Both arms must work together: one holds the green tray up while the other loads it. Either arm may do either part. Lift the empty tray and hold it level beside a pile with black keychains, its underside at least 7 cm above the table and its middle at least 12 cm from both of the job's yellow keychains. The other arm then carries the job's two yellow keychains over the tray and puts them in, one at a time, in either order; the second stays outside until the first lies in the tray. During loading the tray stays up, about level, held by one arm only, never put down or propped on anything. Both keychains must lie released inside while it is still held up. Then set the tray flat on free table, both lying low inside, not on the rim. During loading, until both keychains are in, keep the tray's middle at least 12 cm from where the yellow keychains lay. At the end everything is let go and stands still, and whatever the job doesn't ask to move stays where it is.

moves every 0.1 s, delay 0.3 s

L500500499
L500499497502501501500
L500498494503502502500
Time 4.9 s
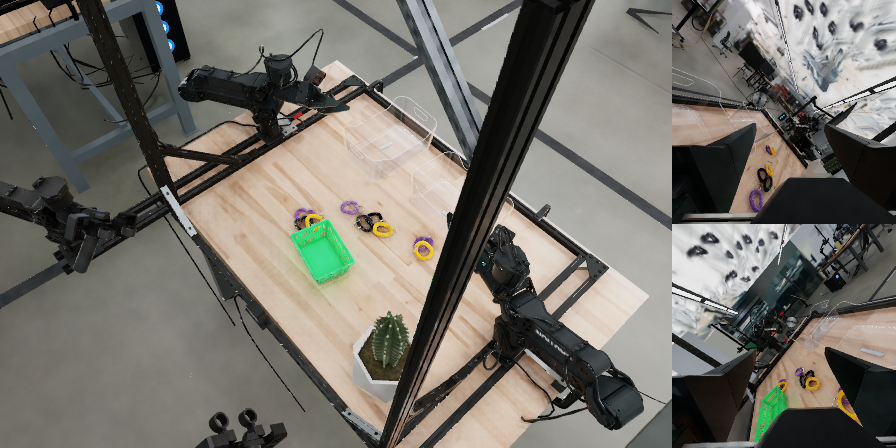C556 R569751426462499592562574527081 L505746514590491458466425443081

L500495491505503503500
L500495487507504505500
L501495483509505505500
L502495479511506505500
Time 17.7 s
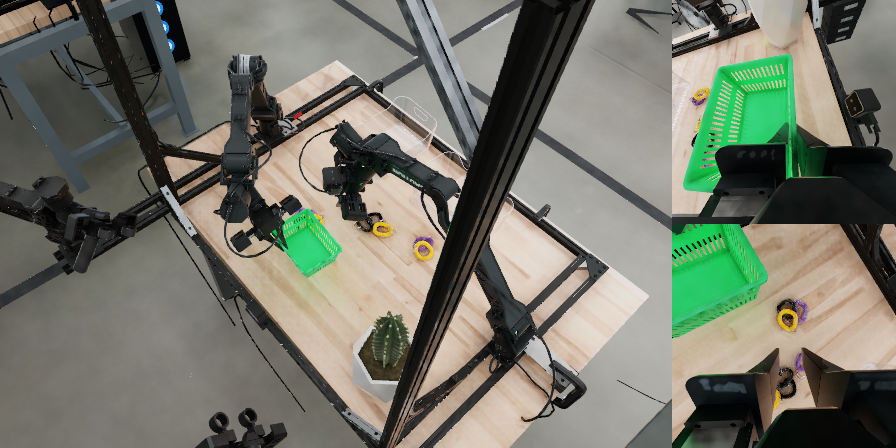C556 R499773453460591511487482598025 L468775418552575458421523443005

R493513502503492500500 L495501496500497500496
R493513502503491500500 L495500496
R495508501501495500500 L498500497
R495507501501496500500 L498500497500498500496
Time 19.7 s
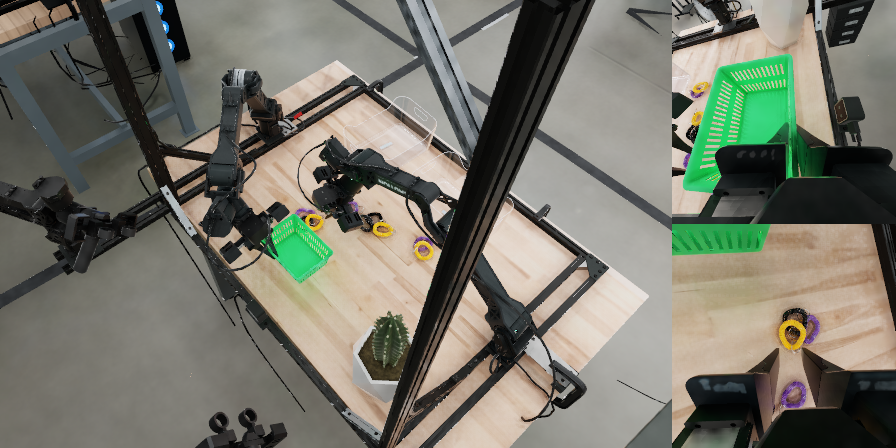C556 R491788454456589506457473586025 L463775413555574463426523436005

R498504501501498500500 L499501498500499500496
R497504500502497501500 L498501499
R499502500
hold
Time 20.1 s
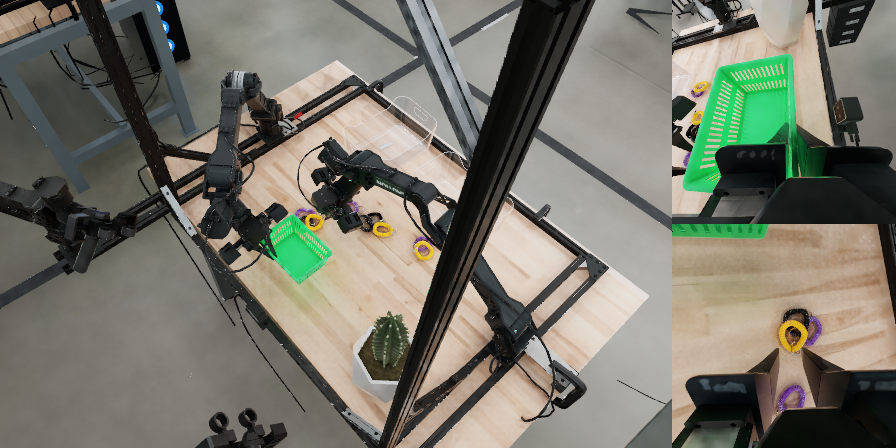C556 R490790455456589505453472584025 L462775412556575464427523436005

hold
hold
hold
hold
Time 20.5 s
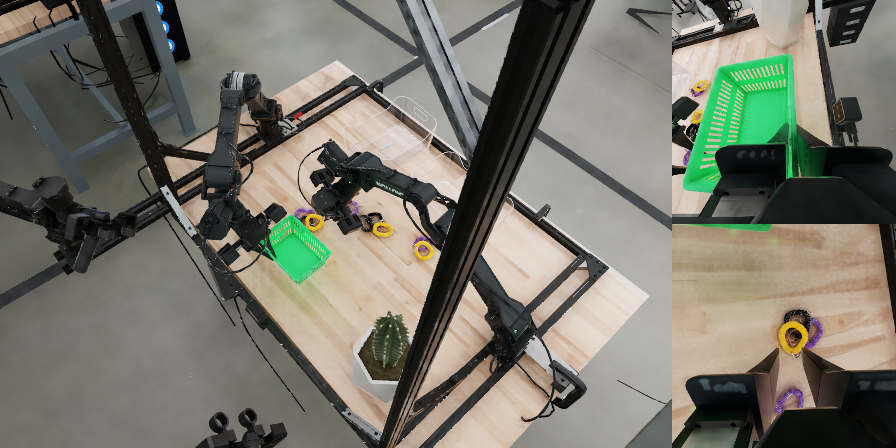C556 R490791455455589506451470582025 L461775412556575464427523435005

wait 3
R494514497500494500491
R488528494500487499491
R491523496500490499495
R494518499500496500500
R494520501
R496517500
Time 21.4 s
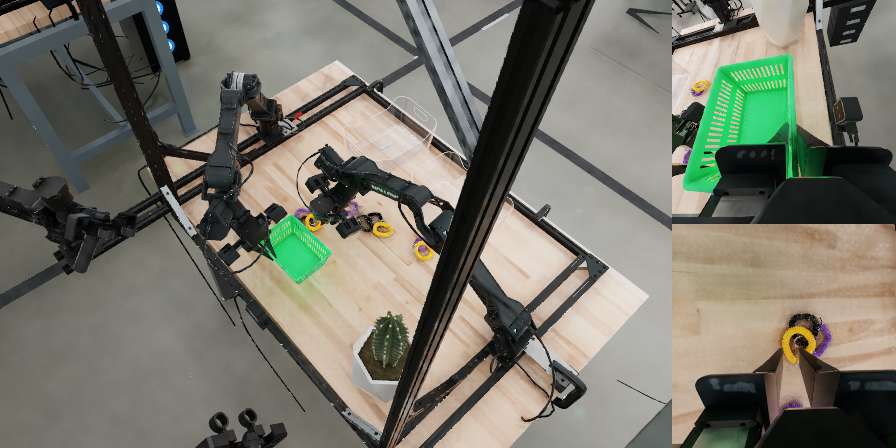C556 R487797453455589501443471577017 L462776412556575464427523435005

R499510500
R500503500500500500484
R500501500500500500484
R500501500500500500492
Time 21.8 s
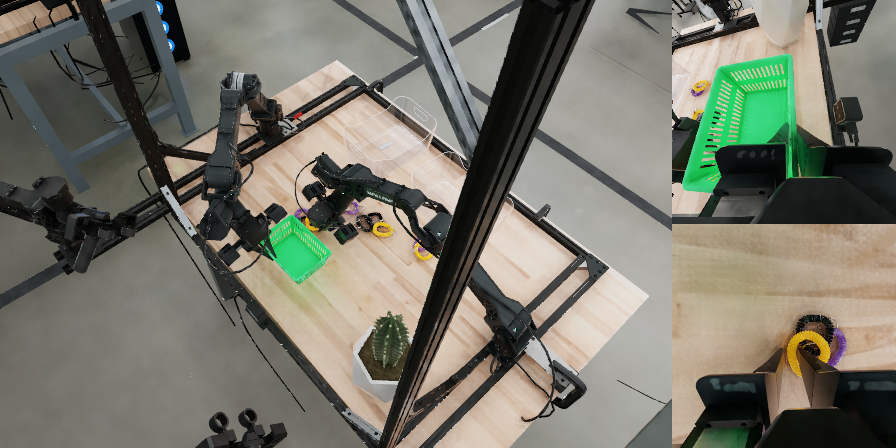C556 R486804453455589500442471576017 L462776412556575464427523435005

R500500500500500500492
R500501500500500500492
R500478500503500503492
R501456500506499506492
R505448498510494503492
R510452496512489498492
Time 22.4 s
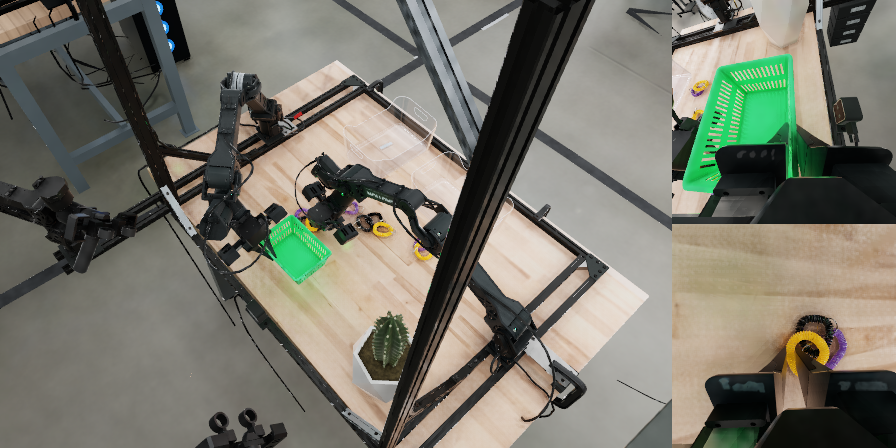C556 R486803453454589500442470576009 L462776412556575464427523435005

R510462491512486495492
R508466487511485494492
R503472483511485495492
R503475482511485495492
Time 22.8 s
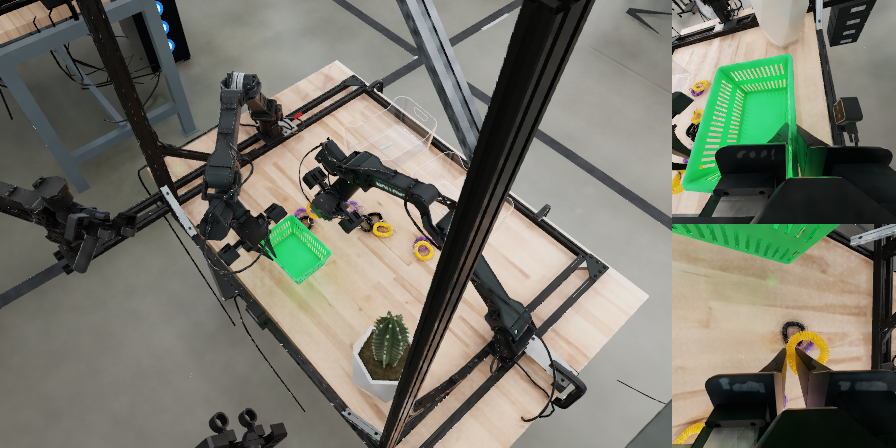C556 R488785452452588506436460565009 L462776412556575464427523435005

R501487489506491497492
R501495498502497499492
R501499502
hold
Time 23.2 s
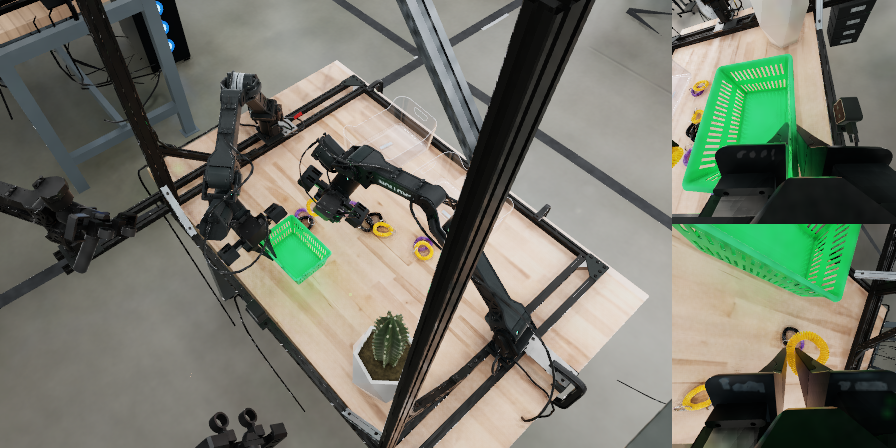C556 R489774445457590509421457544009 L462776412556575464427523435005

hold
hold
hold
hold
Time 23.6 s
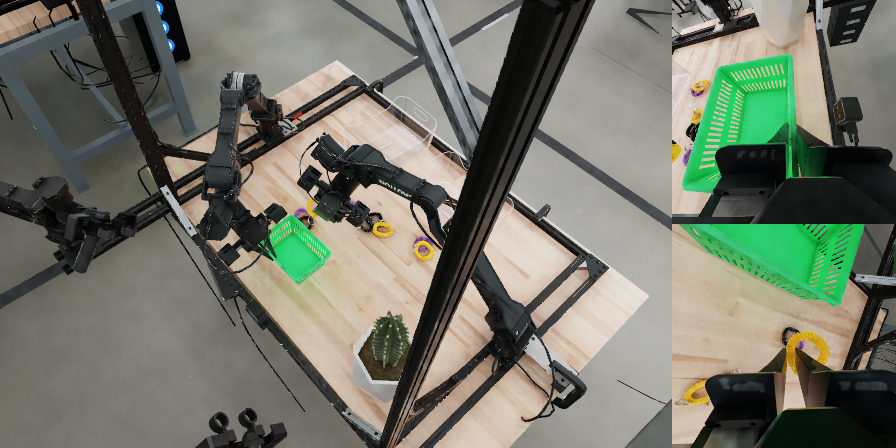C556 R489773445457590509420458543009 L462776412556575464427523435005

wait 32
R499482501506496503492
R497464501513492505492
R495458496515489506492
R494461491515488504492
R493469485514487502492
R492472481513486501492
R491479477512485499492
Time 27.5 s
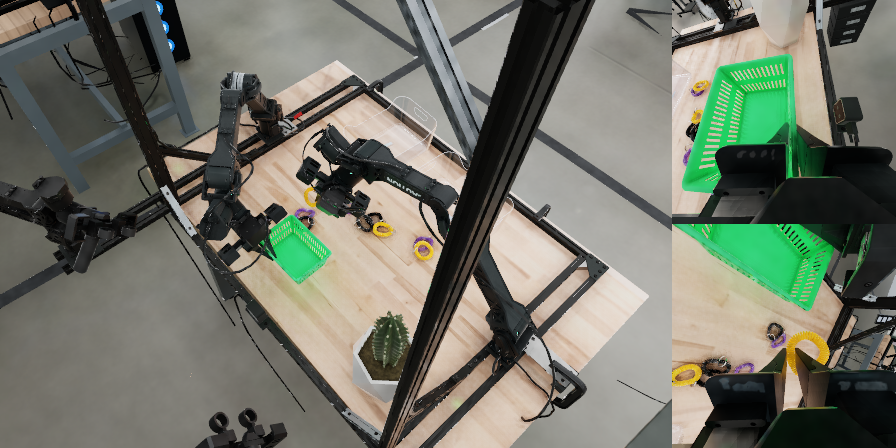C556 R488761445450585517420447527009 L462776412556575464427523435005

R490484474511485498492
R490491473511485496492
R490496472510485494492
R490503472509484493492
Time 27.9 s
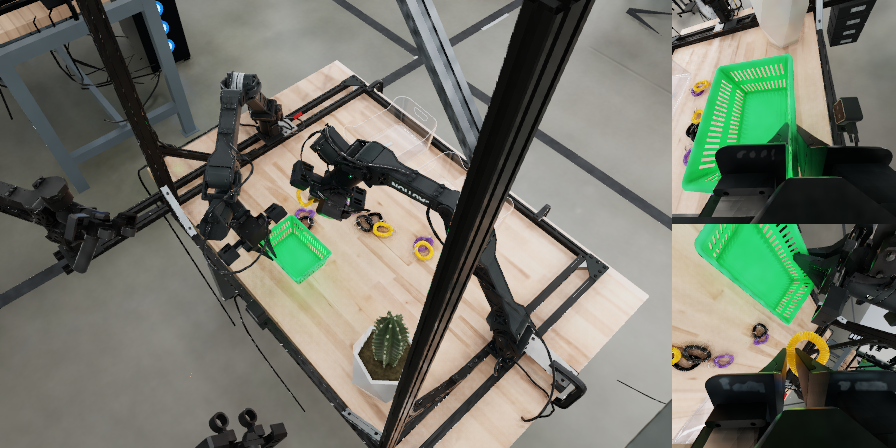C556 R484750437445581521417444501009 L462776412556575464427523435005

R490507472508484492492
R492515474507485490492
R493519476506485489492
R494524480506486489492
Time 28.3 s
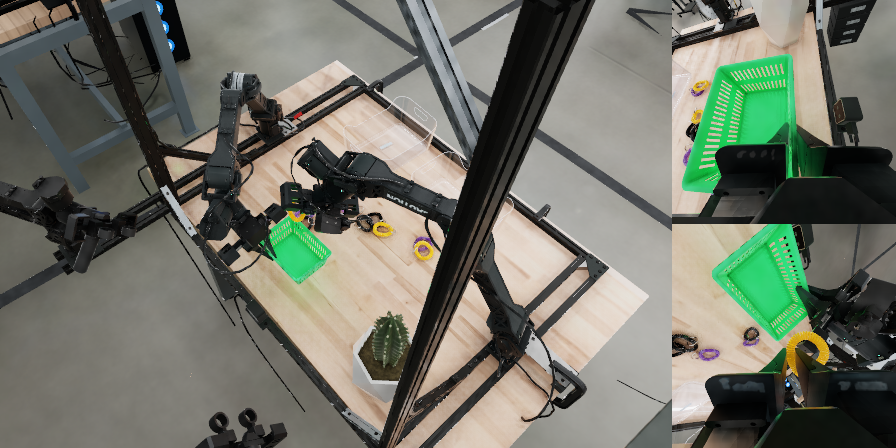C556 R480749426447582519416452475009 L462776412556575464427523435005

R496527483505486488492
R498531486504487487492
R500534490503488486492
R502535495502490487492
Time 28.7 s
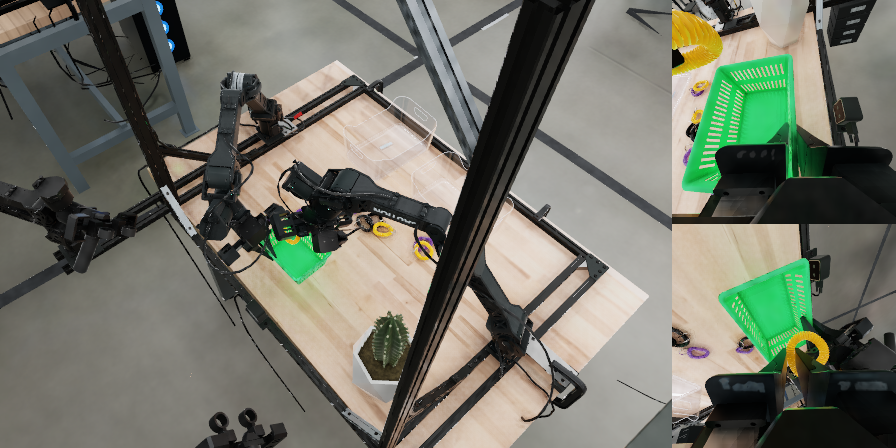C556 R477756417456588516418467454009 L462776412556575464427523435005

R504535498502491487492
R502532500501495493492
R500529500
R500519500
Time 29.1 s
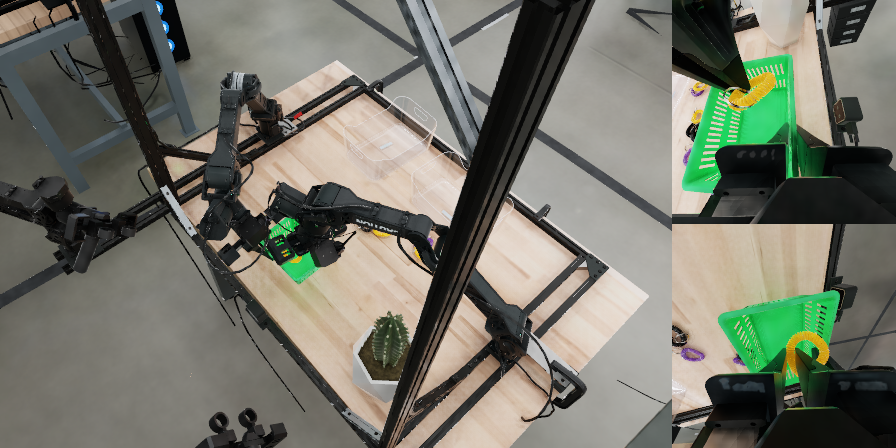C556 R477769414470595513422483440009 L462776412556575464427523435005

R500510499
R500504500500500500515
R500502500500500500515
R501501499500500499512
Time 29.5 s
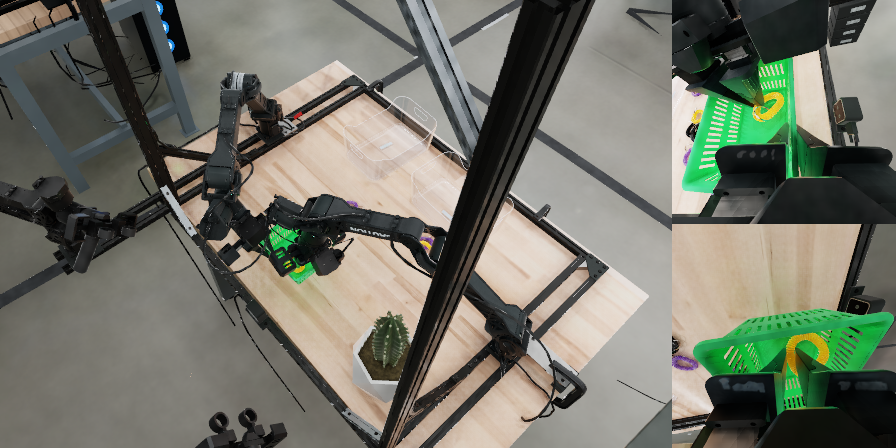C556 R478779414474596513423487438009 L462776412556575464427523435005

hold
hold
hold
hold
